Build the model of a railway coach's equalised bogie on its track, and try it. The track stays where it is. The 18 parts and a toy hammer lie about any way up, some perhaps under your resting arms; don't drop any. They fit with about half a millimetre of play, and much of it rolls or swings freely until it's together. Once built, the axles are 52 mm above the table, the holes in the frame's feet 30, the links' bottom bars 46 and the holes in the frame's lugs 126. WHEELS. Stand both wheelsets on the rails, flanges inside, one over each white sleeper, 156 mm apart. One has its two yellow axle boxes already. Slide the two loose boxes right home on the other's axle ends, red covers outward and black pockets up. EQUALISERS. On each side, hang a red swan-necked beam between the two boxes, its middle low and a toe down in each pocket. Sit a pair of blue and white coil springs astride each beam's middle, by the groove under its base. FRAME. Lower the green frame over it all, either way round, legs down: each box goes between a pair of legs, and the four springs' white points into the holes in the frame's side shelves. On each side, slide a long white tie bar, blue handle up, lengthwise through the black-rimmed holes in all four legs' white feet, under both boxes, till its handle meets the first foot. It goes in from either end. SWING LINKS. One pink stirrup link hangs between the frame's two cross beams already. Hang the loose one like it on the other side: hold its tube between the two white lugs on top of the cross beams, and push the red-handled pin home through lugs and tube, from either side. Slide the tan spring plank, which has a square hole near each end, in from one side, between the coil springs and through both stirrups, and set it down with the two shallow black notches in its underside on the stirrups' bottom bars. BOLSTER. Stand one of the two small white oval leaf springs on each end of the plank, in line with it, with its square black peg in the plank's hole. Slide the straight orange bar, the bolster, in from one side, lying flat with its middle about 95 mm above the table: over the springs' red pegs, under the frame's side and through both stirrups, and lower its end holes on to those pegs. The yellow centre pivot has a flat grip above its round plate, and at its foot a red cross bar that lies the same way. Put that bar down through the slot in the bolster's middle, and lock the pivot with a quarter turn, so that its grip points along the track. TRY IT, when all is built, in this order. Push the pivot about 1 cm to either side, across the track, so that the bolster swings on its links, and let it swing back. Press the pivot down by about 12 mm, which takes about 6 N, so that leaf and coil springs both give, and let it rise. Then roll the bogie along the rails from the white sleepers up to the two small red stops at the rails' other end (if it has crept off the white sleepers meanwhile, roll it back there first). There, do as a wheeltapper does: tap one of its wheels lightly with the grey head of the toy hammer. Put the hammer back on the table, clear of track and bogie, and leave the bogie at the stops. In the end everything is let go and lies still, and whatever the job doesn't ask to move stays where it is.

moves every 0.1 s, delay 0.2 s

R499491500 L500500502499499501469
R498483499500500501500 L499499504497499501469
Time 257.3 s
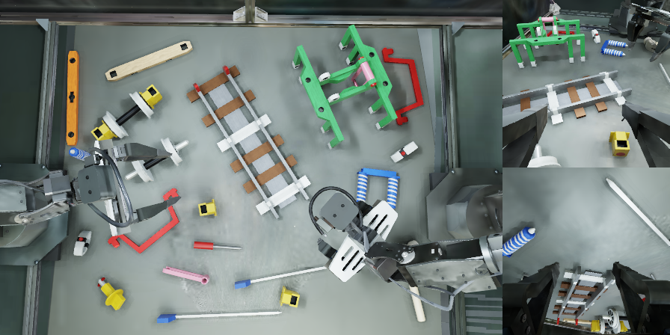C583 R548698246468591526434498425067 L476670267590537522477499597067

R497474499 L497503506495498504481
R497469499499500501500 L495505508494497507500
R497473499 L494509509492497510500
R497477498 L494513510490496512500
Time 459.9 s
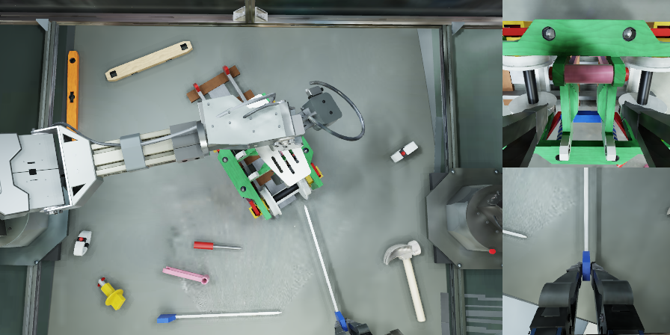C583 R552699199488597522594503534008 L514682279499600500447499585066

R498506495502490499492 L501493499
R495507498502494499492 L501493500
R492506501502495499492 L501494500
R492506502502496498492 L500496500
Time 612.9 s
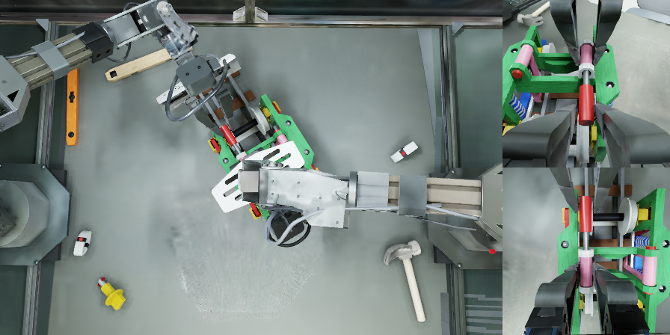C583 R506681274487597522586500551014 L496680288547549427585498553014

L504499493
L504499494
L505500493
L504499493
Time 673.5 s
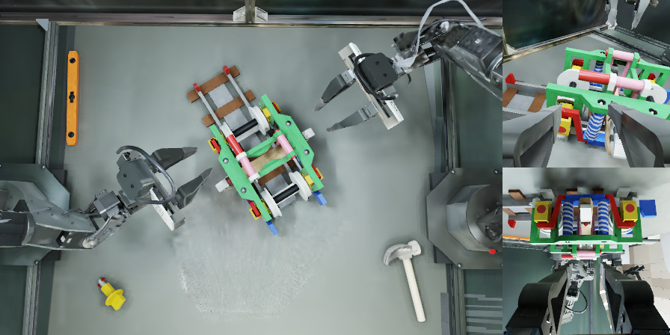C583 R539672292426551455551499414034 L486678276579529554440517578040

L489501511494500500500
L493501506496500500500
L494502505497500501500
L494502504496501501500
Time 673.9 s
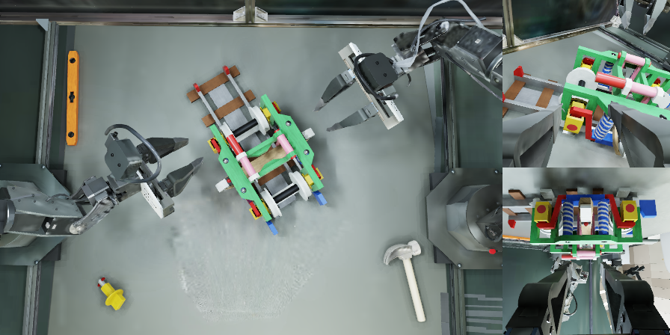C583 R539672292426551455551499414034 L483678280578532553439525575040

L492501506495500500500
L493502506496500500500
L493503504497500501500
L493503504497500501500
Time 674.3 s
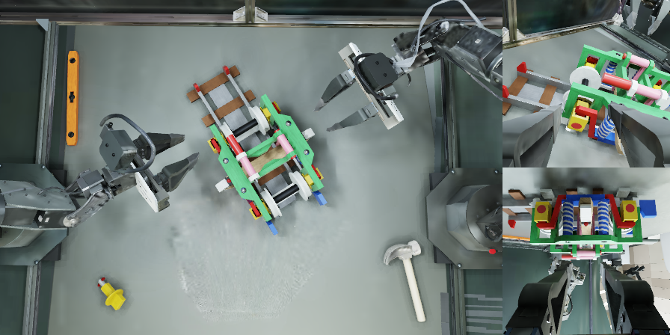C583 R539672292426551455551499414034 L481677282579535551439530573040

L494503502
L497502502
L499502500
L499502500
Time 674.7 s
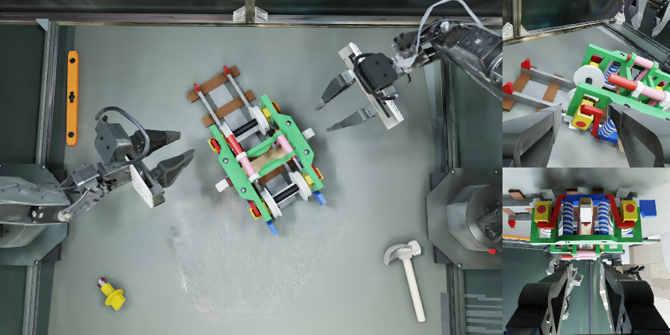C583 R539672292426551455551499414034 L479678283579536550439532573040

L499502500
L499502500
L498502501
L499502501
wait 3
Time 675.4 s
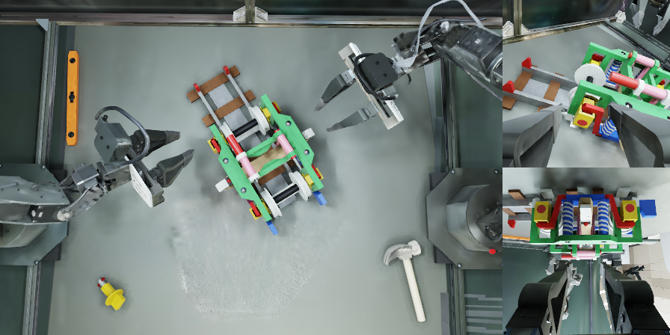C583 R539672292426551455551499414034 L479678283578536550439531573040

hold
L499502500498501501500
L500503499494502501500
L498506499490502501500
L497507498488502501500
L493510498486503503500
L489512499485502506500
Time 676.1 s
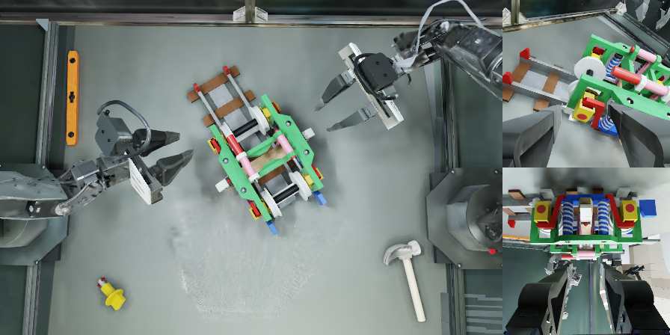C583 R539672292426551455551499414034 L478680283579543545440538570040

L483515501484501509500
L477516502484499510500
L470517505484496512500
L463519507484494515500
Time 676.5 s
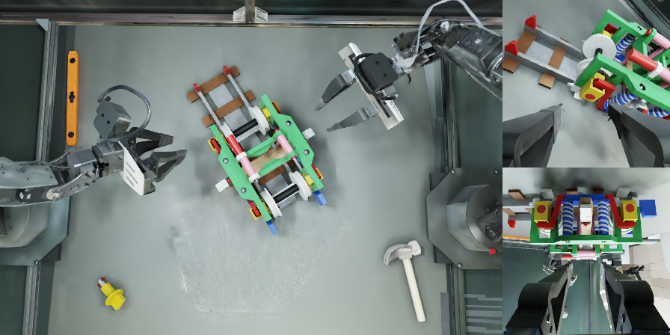C583 R539672292426551455551499414034 L471686283573560533435546560040

L455520509484491518500
L449518511485487519500
L443516513488485520500
L439512514491483521500
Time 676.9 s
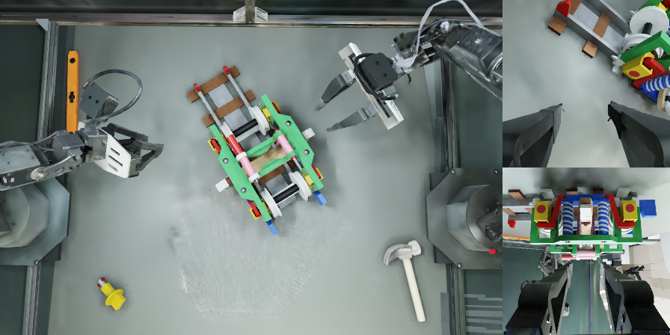C583 R539672292426551455551499414034 L457693286556578528420542543040

L438509514492480521500
L439506512494480520500
L442501511496481518500
L448498510497482516500
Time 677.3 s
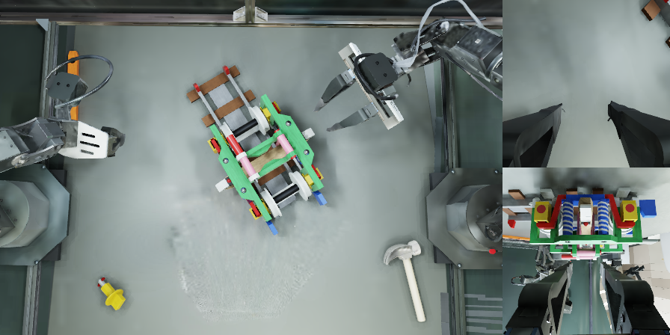C583 R539672292426551455551499414034 L432698291525593529403521515040

L456497507498484514500
L467496505499488511500
L480496504499492507500
L491497504500496503500
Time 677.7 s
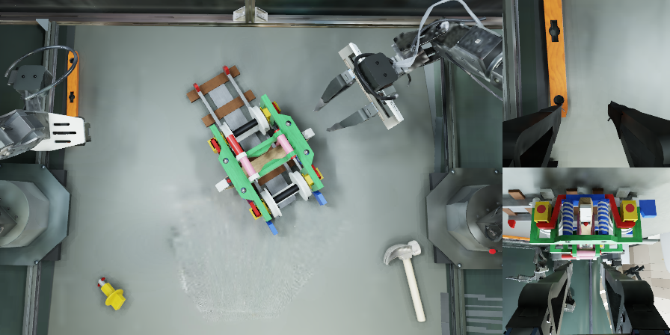C583 R539672292426551455551499414034 L417698293504596529400505497040

L499497503
L501497503
L502497502
L502497502
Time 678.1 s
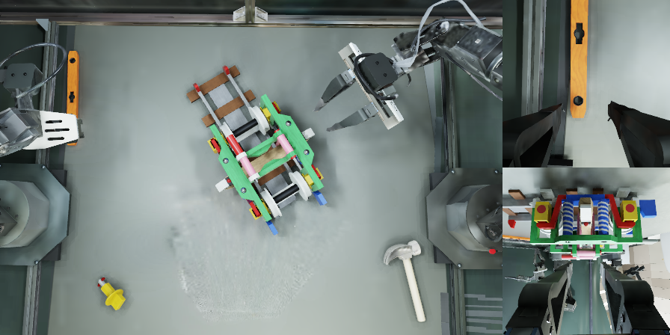C583 R539672292426551455551499414034 L415698293502596529400504494040

L501497502
L502498502
hold
hold
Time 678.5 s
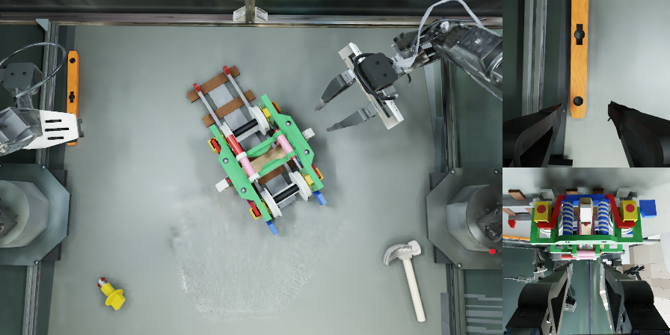C583 R539672292426551455551499414034 L415698294502596529400504494040

hold
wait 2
L497509494498501502500
L494516489497502503500
L493516488497503504500
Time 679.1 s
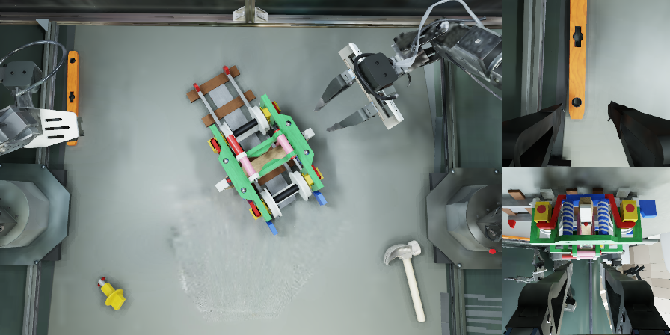C583 R539672292426551455551499414034 L415698294502596529400504494040

L494517490498502503500
L494518492498502502500
L494517493
L495515495
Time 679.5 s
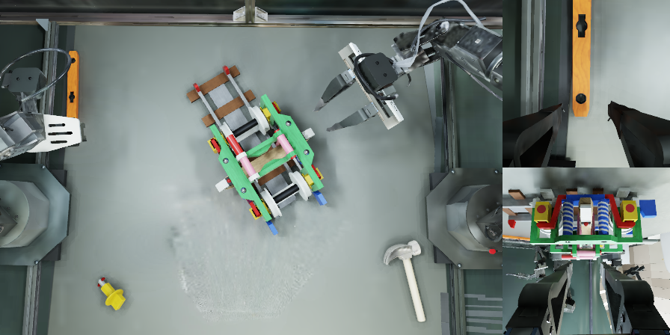C583 R539672292426551455551499414034 L414702292500596527400501495040

L496513498
L496512499
L495512498500499501500
L495511497
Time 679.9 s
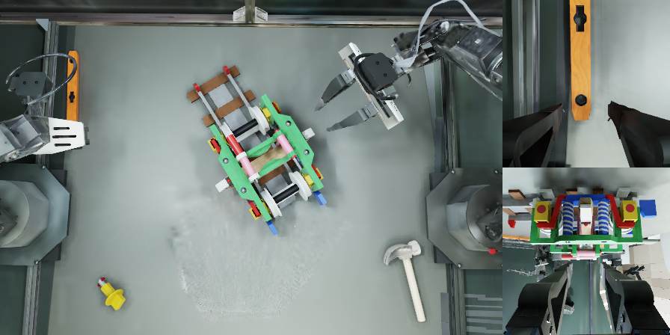C583 R539672292426551455551499414034 L414707292500596527400501497040

L495511497
L496509496
L496506495
L495504495
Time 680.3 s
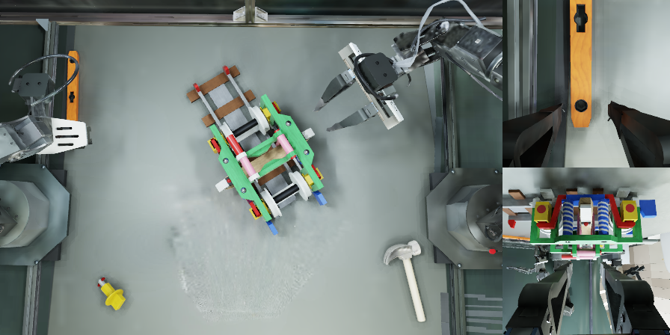C583 R539672292426551455551499414034 L414709292500596527400501496040

L495503496
L495504495
L495504495
L497503497
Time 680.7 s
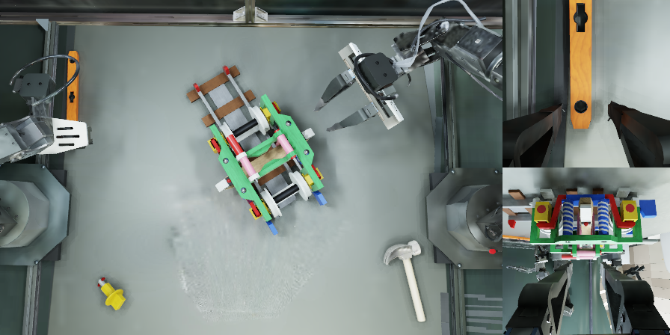C583 R539672292426551455551499414034 L414709292500596527400501496040

L498502498
L498501499
hold
hold
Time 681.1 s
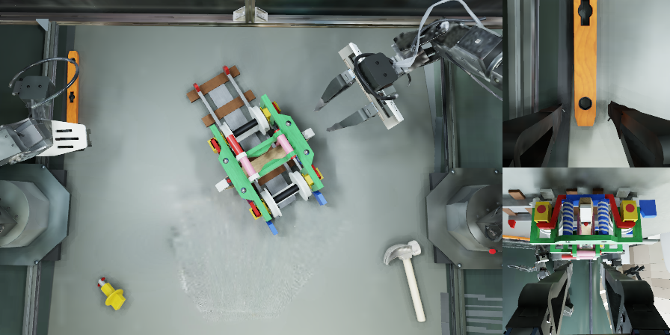C583 R539672292426551455551499414034 L413710291499596526400500496040

hold
hold
L500500500500500500460
L500500500500500500460
L500500500500500500474
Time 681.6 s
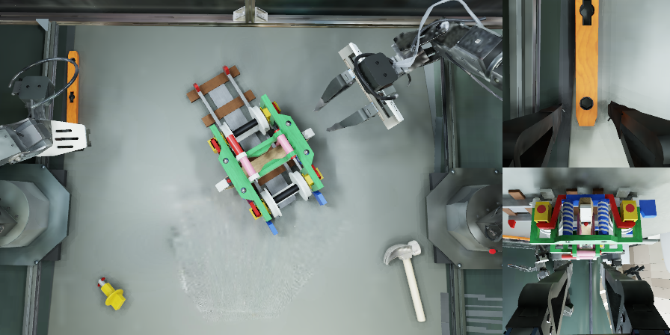C583 R539672292426551455551499414034 L413710291499596526400500496026

L500500500500500500481
L500499500500500500481
L501500500500501500481
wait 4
L504490501501501499490
L508481502502502498490
L513473495502506498490
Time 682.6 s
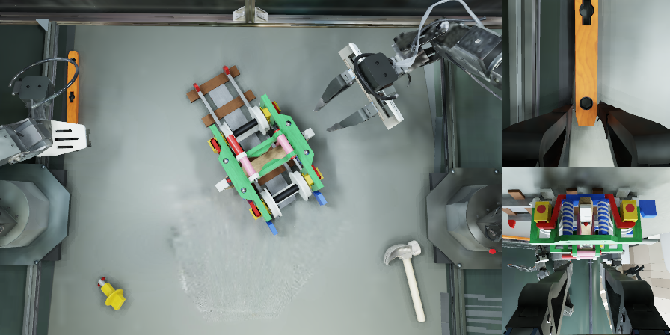C583 R539672292426551455551499414034 L413709291499596526400500497020

L518469488501510498490
L522471479501514499490
L523474475501516499490
L520480479500513498490
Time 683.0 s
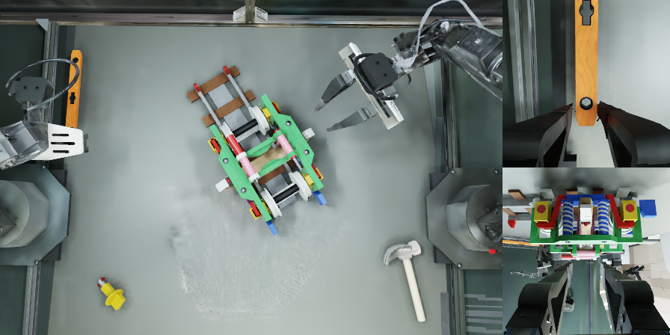C583 R539672292426551455551499414034 L417701286502596527400501506020

L520482478500513499490
L522482474500515499490
L522484476501514499490
L522485475501515499490
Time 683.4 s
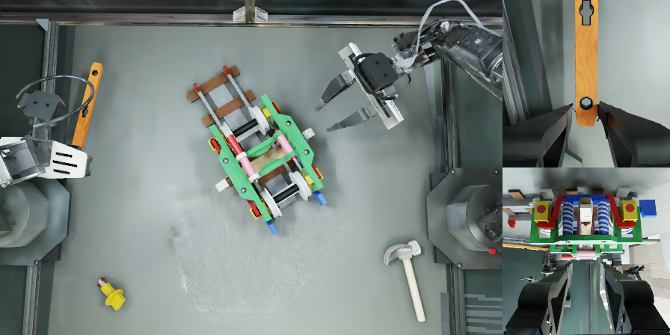C583 R539672292426551455551499414034 L424695276508596525404501527020

L523485473500516499490
L520487477500514499490
L521488476500514499490
L524487472500515499490
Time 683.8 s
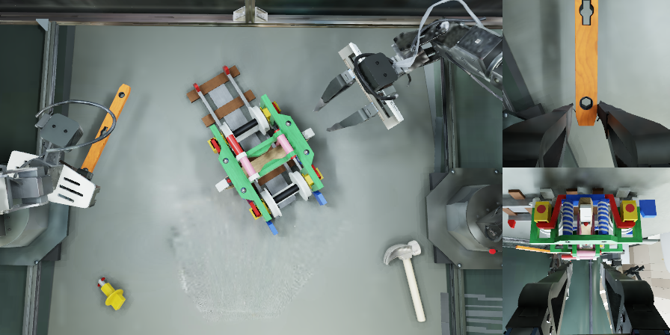C583 R539672292426551455551499414034 L429691267513596523410501543020

L521489475501514500490
L522490474501514500490
L524489472500516499490
L520491476500514499490
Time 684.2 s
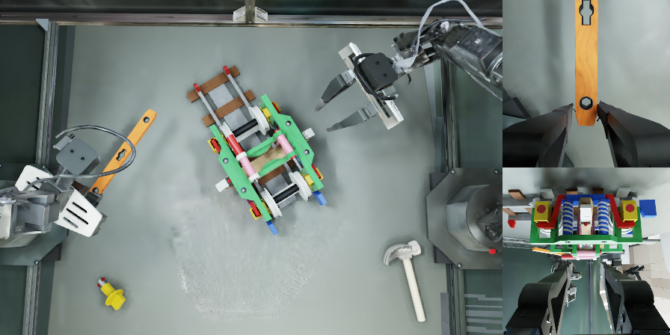C583 R539672292426551455551499414034 L435689259516596521418501558020

L522492474500514499490
L524493471500516498490
L522493473500515498490
L520494477500513499490
